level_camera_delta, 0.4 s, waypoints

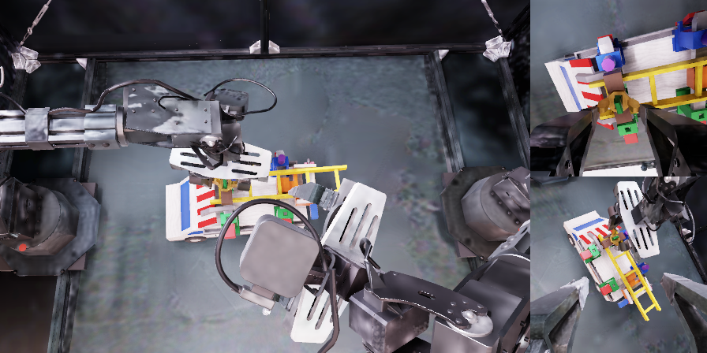R 25 426 92, -51 68 53, 39 -36 85, 67. L -65 639 213, 0 100 0, 99 0 -14, 43. Camera 822, 1 94 34, 100 -1 0

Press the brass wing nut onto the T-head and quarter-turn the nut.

R500500500500500500501 L501501500500538501457
